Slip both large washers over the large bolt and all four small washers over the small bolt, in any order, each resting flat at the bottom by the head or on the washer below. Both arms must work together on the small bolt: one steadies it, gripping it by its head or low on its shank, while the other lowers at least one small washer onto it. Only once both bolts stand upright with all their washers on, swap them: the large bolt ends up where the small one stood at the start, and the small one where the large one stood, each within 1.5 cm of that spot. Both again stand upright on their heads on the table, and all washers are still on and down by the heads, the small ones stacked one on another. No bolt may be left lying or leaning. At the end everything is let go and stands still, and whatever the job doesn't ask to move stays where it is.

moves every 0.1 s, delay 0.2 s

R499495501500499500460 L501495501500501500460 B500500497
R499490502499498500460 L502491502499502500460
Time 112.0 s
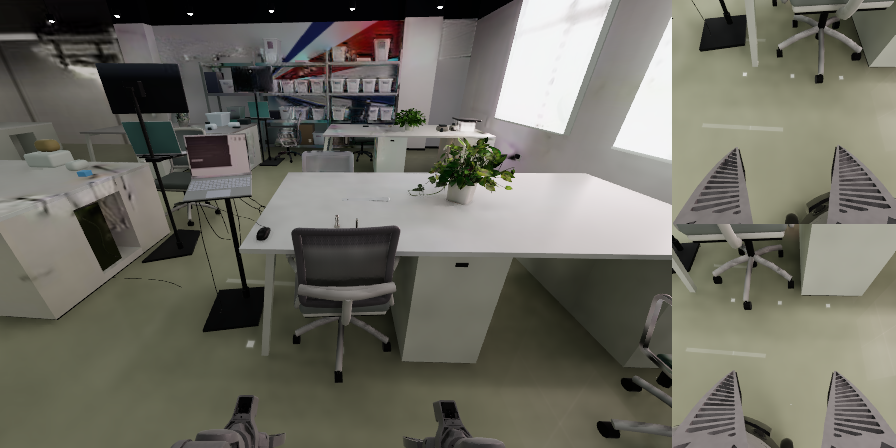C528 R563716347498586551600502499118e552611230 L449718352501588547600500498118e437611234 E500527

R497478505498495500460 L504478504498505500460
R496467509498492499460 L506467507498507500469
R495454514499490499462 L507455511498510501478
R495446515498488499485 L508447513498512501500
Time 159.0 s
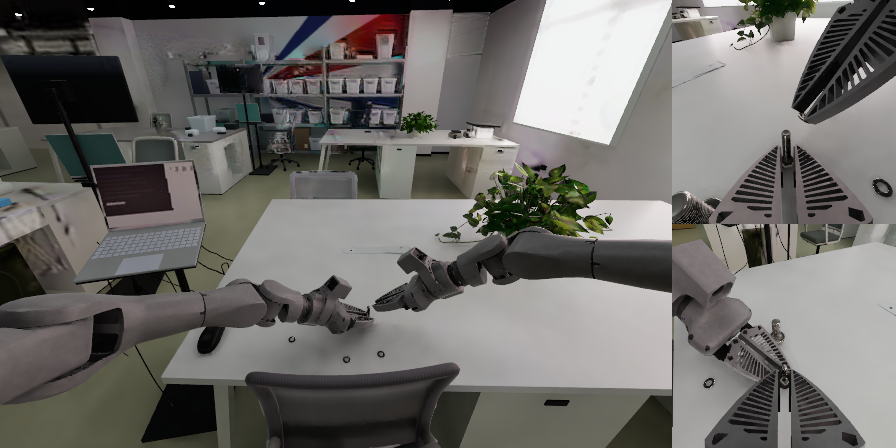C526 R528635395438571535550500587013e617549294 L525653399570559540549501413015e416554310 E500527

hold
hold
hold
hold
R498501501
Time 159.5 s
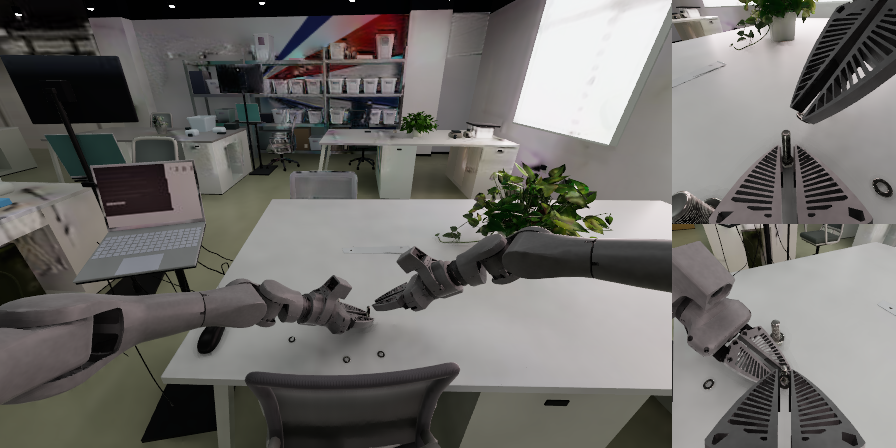C526 R527635395438570535550500587013e617550294 L525653399570559540549501413015e416554310 E500527

R495502503
R493503503
R493503503
R494502503
R494502504
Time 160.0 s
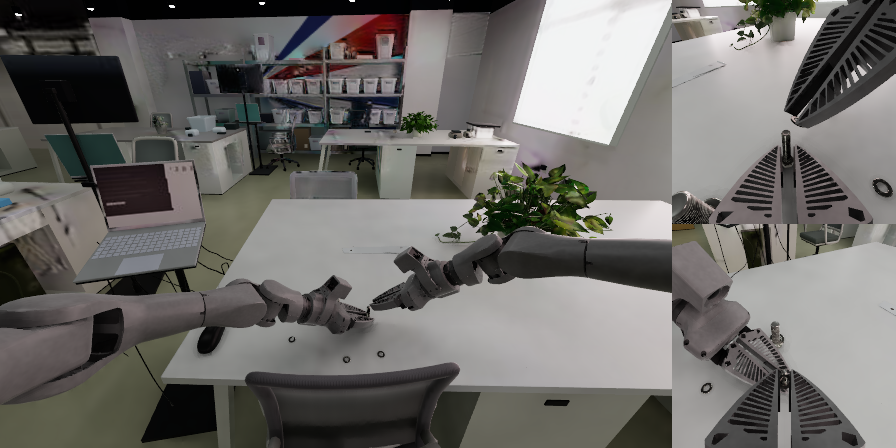C526 R526635396438570535550500586013e616550295 L525653399570559540549501413015e416554310 E500527

R494502503
R495502502
R496501502
R496501503
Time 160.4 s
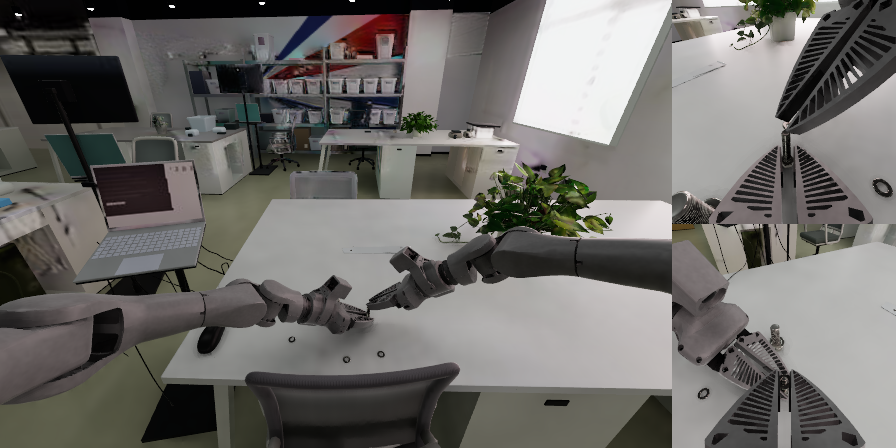C526 R523636397438570535550501587013e614551297 L525653399570559540549501413015e416554310 E500527

R496501502
R497501501
hold
hold
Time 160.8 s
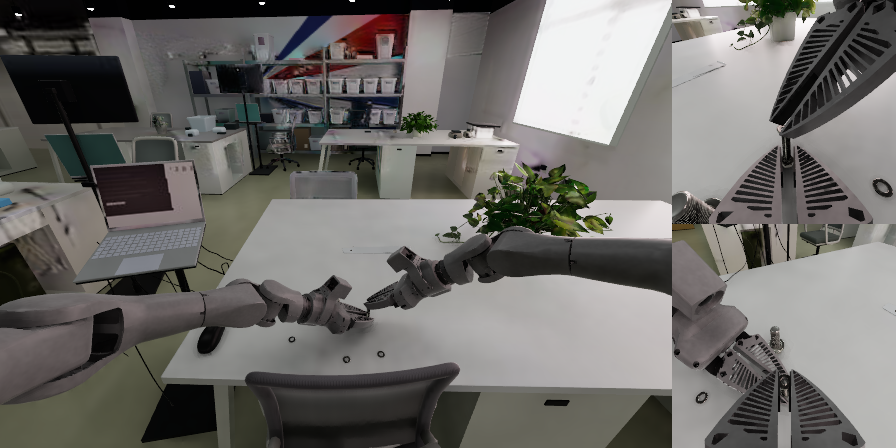C526 R522637398438570535550501587013e613551298 L525653399570559540549501413015e416554310 E500527

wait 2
R499500501499500498500
R499501501497500496500
R499499501496499494500
R500499501496499493500
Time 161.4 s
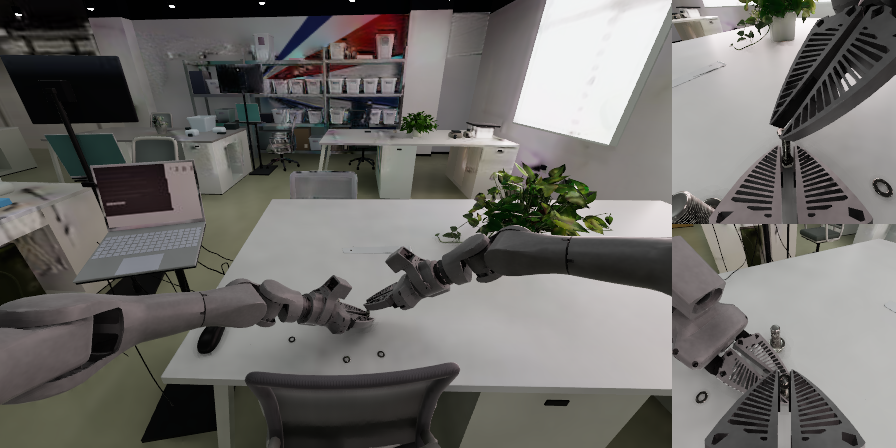C526 R522637398440572534550501586013e612551299 L525652399570559540549501413015e416554310 E500527

R499499501496500492500
R499500501495500491500
R499500501495500491500
R499500501495499491500
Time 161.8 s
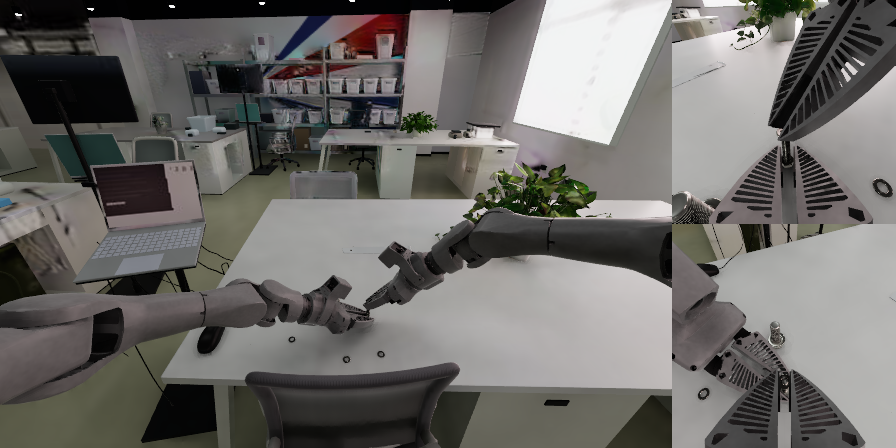C526 R522637398445578530550501586013e608548304 L525652399570559540549501413015e416554310 E500527

R499500500496499491500
R499500501496499492500
R500501501496500493500
R500502501497500493500
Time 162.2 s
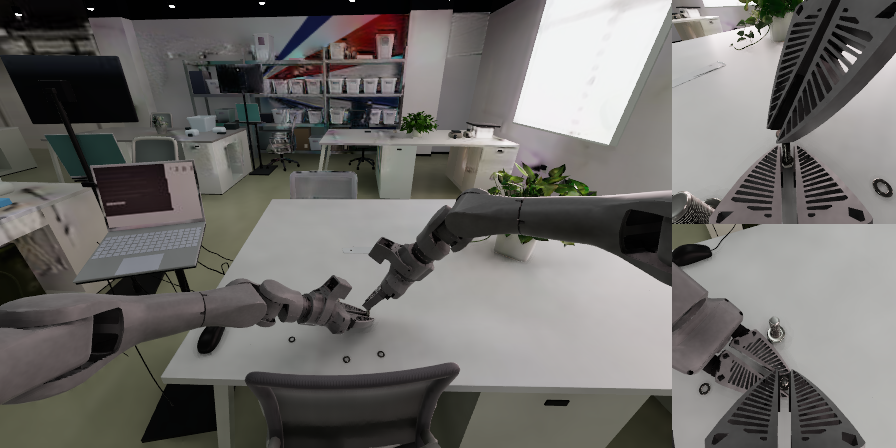C526 R521637398455586525550501586013e600544311 L525652399570559540549501413015e416554310 E500527

R500503500497500494500
R501504499497499495500
R502504500499499496500
R502503500
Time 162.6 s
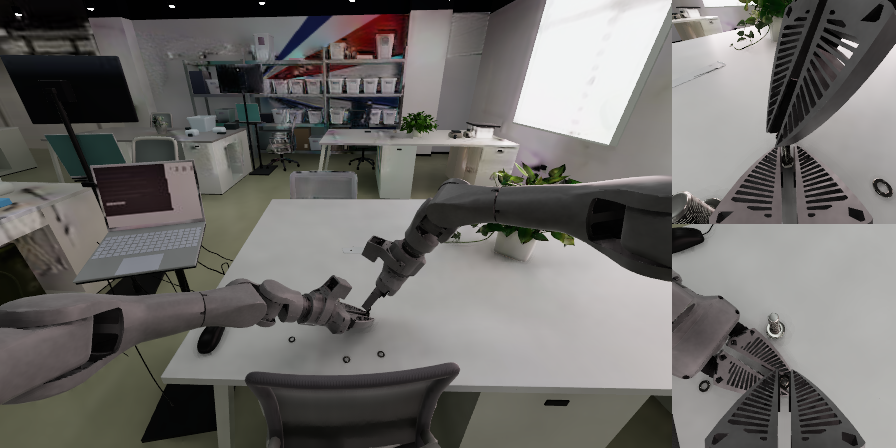C526 R521639399463591520551501586013e592542315 L525652399570559540549501413015e416554310 E500527

R502504500499500498500
R503506499498500497500
R503505499499500497500
R503504500
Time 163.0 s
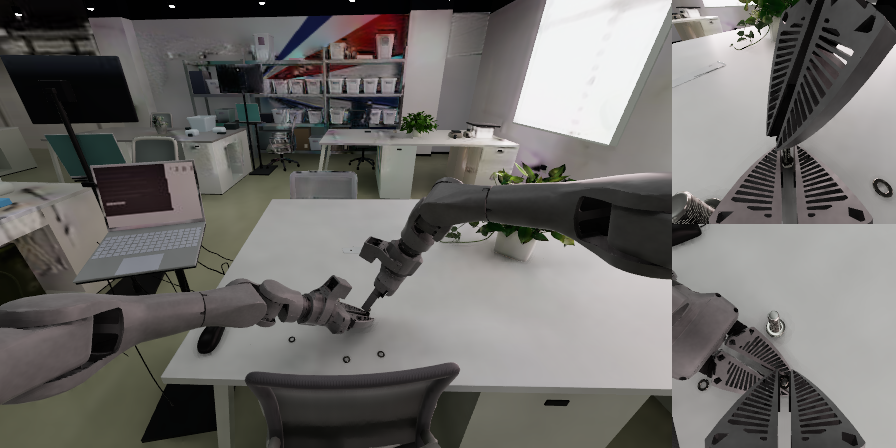C526 R521640399466592519550501586013e590542317 L525652399570559540549501413015e416554310 E500527

R503503500500500499514
R503502500499500499513
R503502500499500499509
R502502499
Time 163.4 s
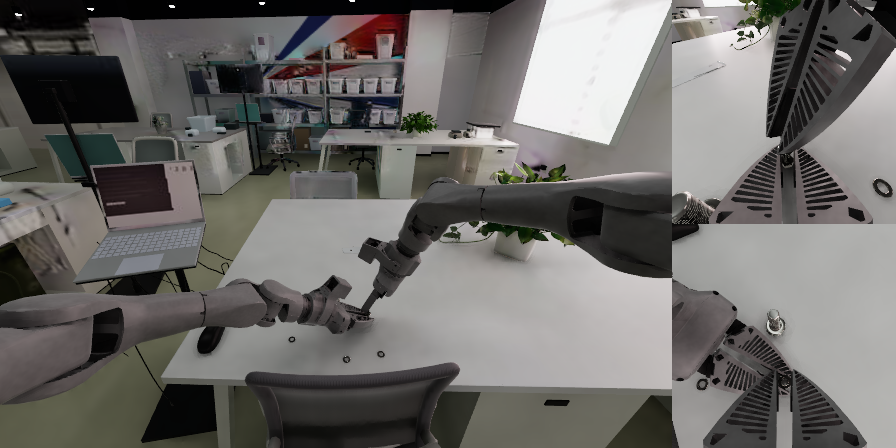C526 R521640399467593518550501586020e588542317 L525652399570559540549501413015e416554310 E500527

R503502499
R503501500
R502501501
hold
